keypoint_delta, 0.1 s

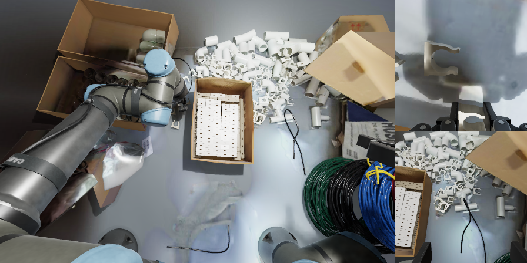R 360 331 43, -2 89 45, 100 0 4, 88. L -54 714 253, 12 99 2, -22 1 98, 30. Camera 730, 1 99 17, 100 -1 0

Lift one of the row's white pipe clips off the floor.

L499497500508500470495500530
